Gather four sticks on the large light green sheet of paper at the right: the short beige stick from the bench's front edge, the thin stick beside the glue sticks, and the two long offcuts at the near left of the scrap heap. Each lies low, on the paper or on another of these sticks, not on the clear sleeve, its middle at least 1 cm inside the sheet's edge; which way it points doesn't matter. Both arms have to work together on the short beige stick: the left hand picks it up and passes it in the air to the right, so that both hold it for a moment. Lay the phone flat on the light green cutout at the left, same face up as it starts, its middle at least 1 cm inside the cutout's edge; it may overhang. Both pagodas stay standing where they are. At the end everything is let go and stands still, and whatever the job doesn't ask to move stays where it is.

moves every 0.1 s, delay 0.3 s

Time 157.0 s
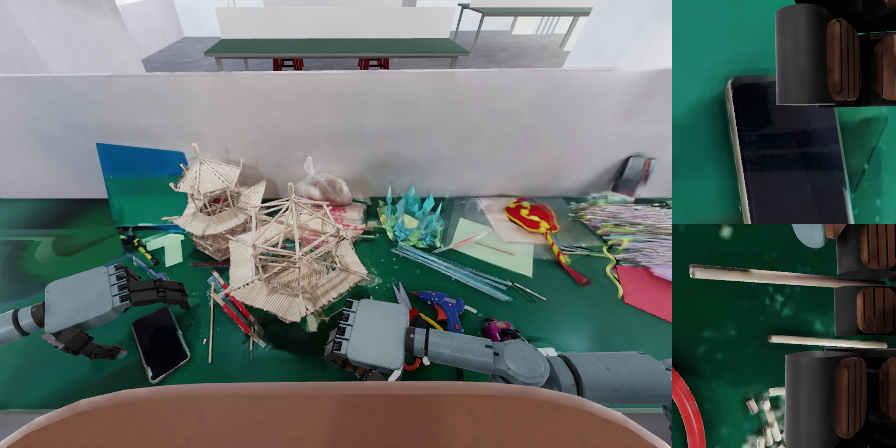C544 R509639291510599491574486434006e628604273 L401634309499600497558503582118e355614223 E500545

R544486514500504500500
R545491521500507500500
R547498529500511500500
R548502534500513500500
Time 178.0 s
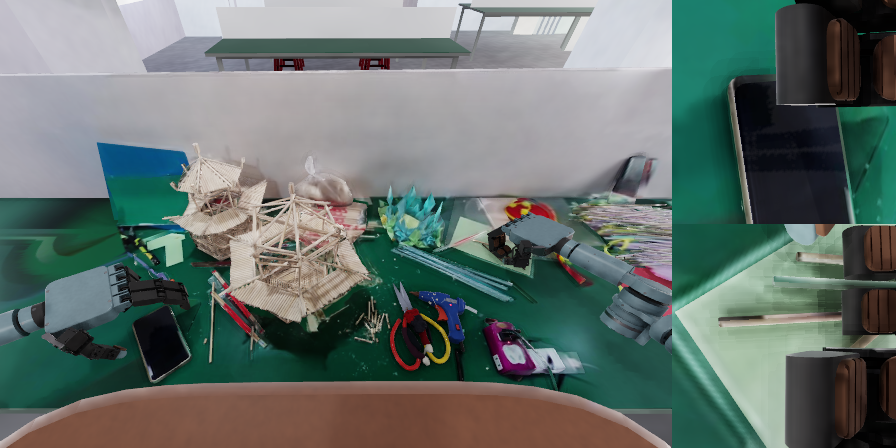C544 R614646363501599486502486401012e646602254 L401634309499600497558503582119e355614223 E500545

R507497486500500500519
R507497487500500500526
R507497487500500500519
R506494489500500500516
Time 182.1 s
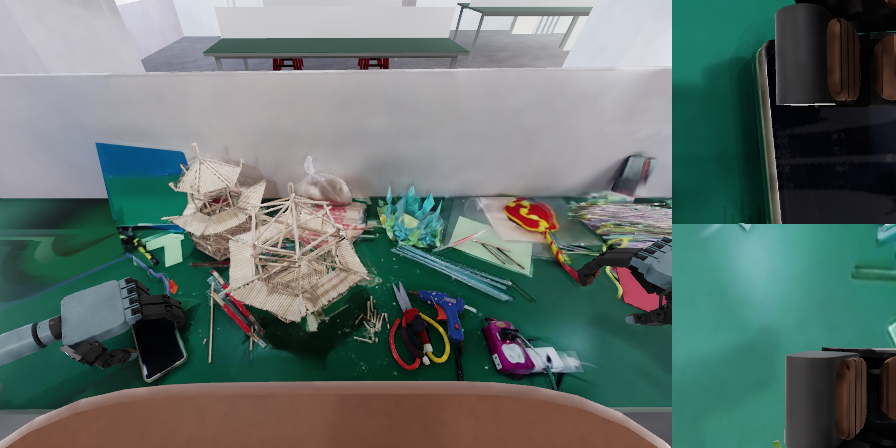C544 R636617314500599486502486401077e662574204 L400645309498600497557503582077e359616222 E500545

L500490500
L499498500
hold
hold
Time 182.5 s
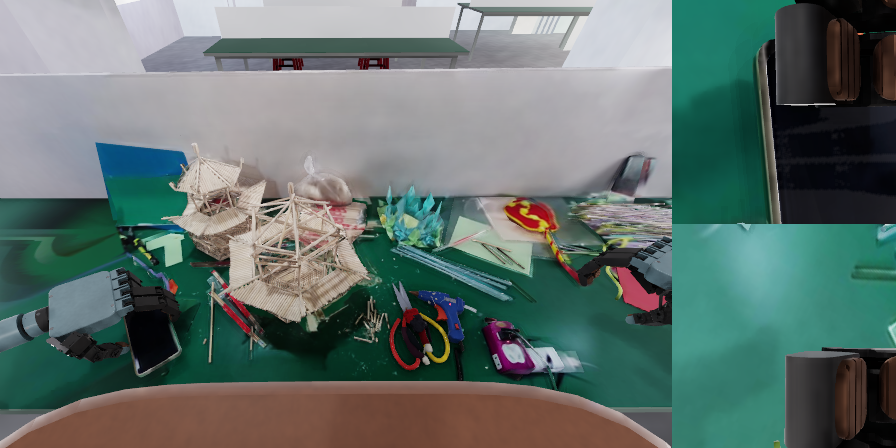C544 R636617314500599486502486401077e662574204 L400637309498600497557503582077e357615222 E500545

L495500506500497500490
L490500513500494500490
L479501524500490500490
L471501533501486500490
L467501539501484500490
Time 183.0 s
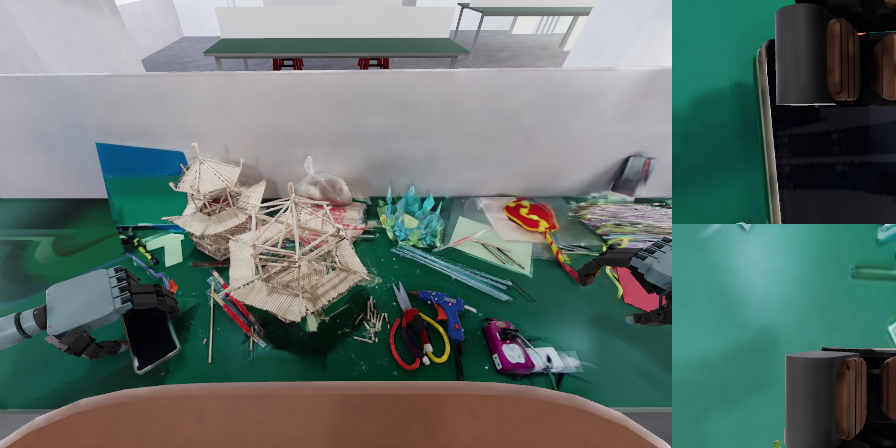C544 R636617314500599486502486401077e662574204 L400636310498600497556503583077e356614222 E500545

L466501540500483500490
L466500541500483500490
L466500541500483500490
L465500541500483500490
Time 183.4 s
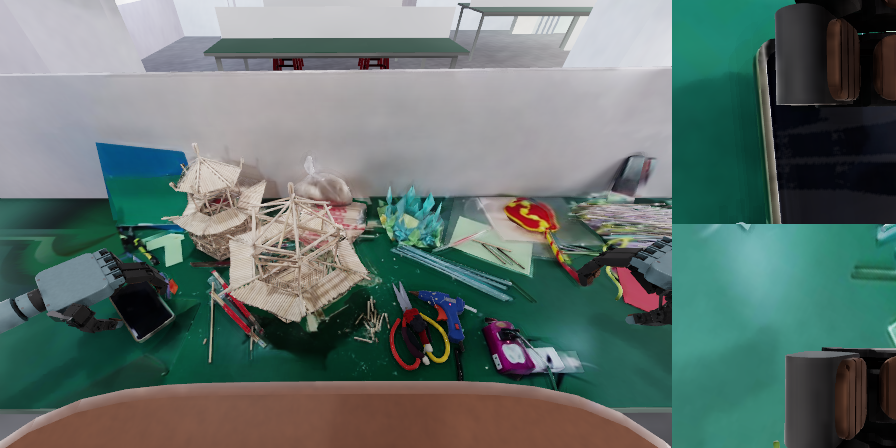C544 R636617314500599486502486401077e662574204 L386637325499600497536503593077e357615227 E500545

L466500541501483500490
L468500541501483500490e510504525
L469500541500483500490
L481501540501486499490
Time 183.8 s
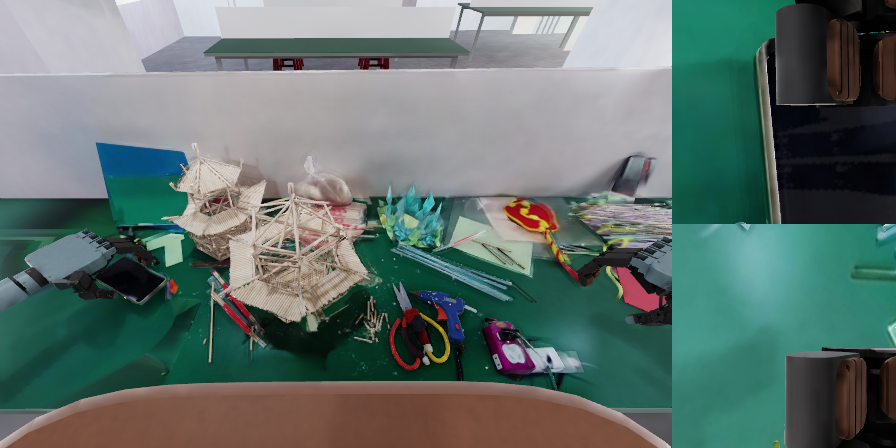C544 R636617314500599486502486401077e662574204 L373637340499600497514503599077e357616234 E500545

L493502539501488499490
L507504539500489499490
L514505538501491500490
L517507534501492500490
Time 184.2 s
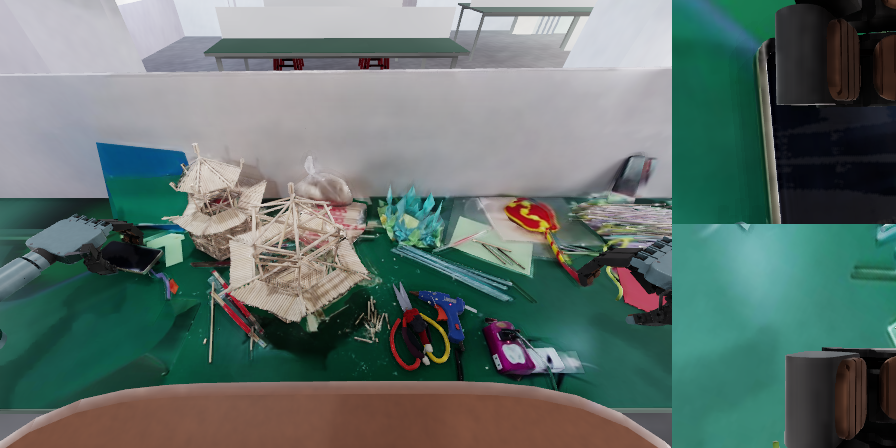C544 R636617314500599486502486401077e662574204 L361638360500600497487503599077e362617246 E500545

L517508532500491499490
L513510521500493499490
L508511511500496500490
L504510504
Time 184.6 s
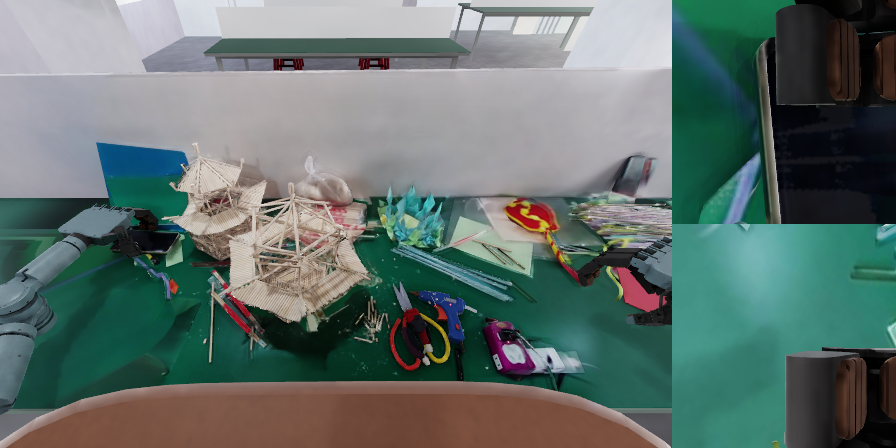C544 R636617314500599486502486401077e662574204 L365641375500600497473503596077e371618257 E500545

L502507501
L500504500500500499514
L500501500500500499512
L500500500500500500509
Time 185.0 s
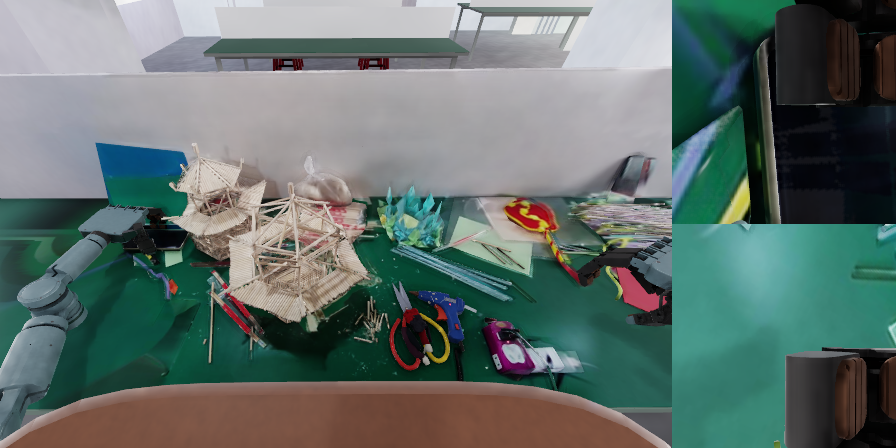C544 R636617314500599486502486401077e662574204 L368645379500600497468503595077e378619261 E500545

hold
hold
hold
L500501500500500500514
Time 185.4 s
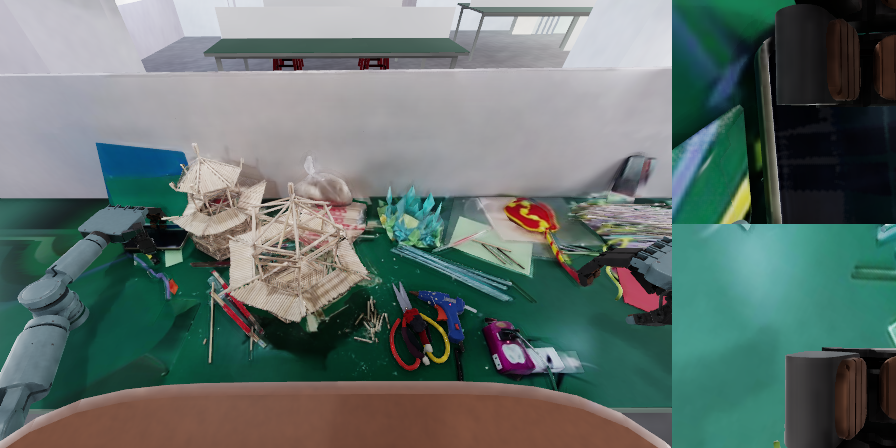C544 R636617314500599486502486401077e662574204 L368645379501600498468503595077e379619261 E500545

L500501500500500500514
L500501500500500500506
hold
hold
hold
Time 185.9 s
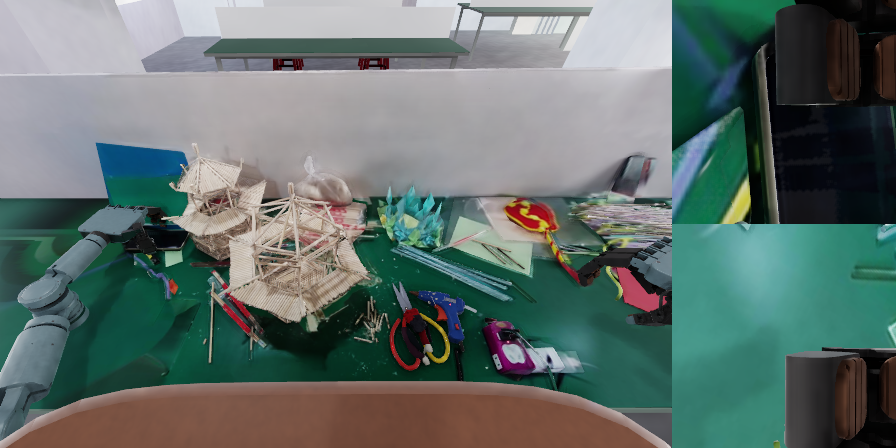C544 R636617314500599486502486401077e662574204 L368645380501600498468503595083e379619261 E500545

L500501500500500500507
L500500500500500500507
L500500500500500500505
hold
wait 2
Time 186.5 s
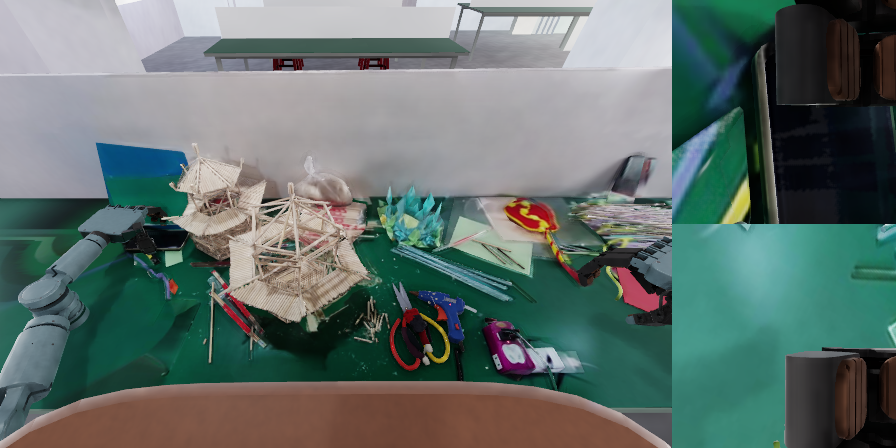C544 R636617314500599486502486401077e662574204 L368645380501600498468503595087e379619261 E500545

L500496500
L500491500
L499485500
L499480500
L499487500
L498497500e502501500
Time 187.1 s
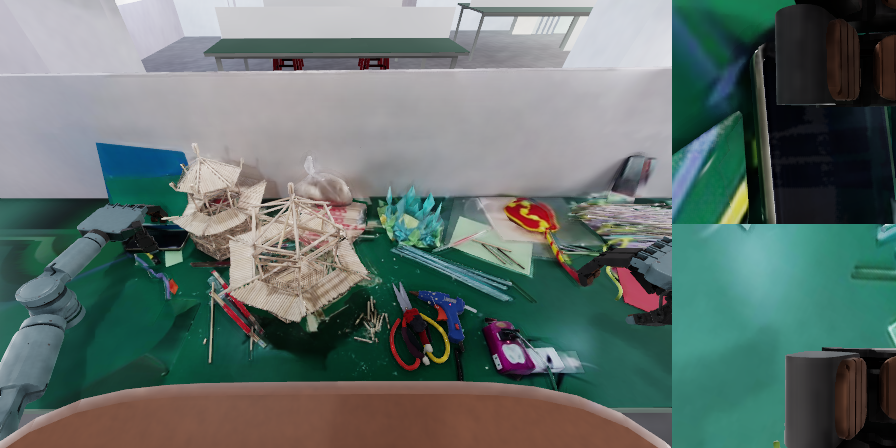C544 R636617314500599486502486401077e662574204 L369643379502600497468503595090e377619261 E500545

Le505503501
hold
hold
hold
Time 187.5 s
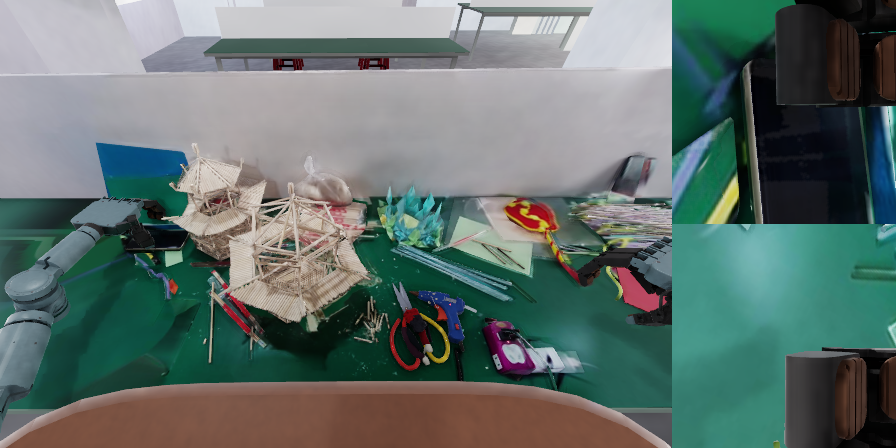C544 R636617314500599486502486401077e662574204 L368638379501600497468503595090e373617260 E500545

L496497495
L492495491
L483490483
L478486475
L476485469
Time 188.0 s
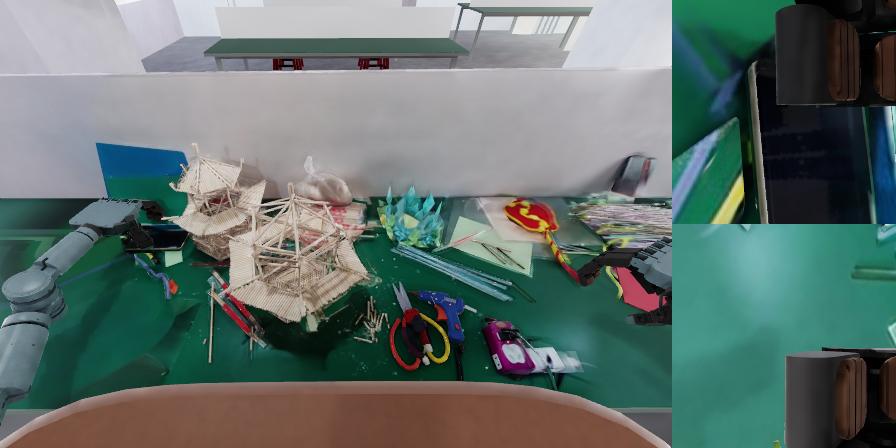C544 R636617314500599486502486401077e662574204 L368638378502600497468503595090e372618258 E500545

L478486465
L480488462
L482489461
L484489462e491499467
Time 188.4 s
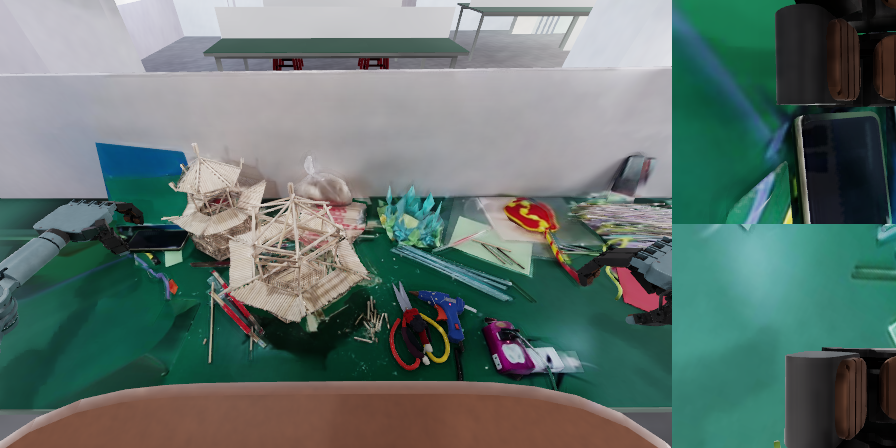C544 R636617314500599486502486401077e662574204 L359631367502600497467503594090e362616248 E500545

L485489463e496501470
L489493473
L492496482
L497498492
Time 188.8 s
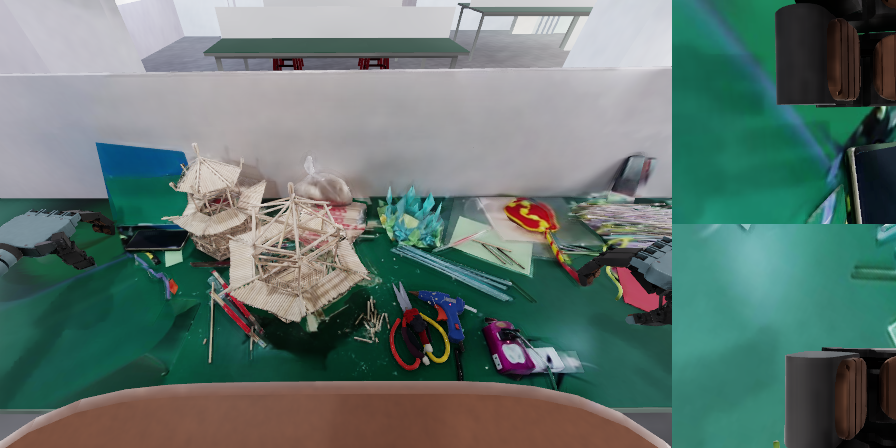C544 R636617314500599486502486401077e662574204 L352626351501600497468503595091e355614235 E500545

L499500498
hold
hold
hold
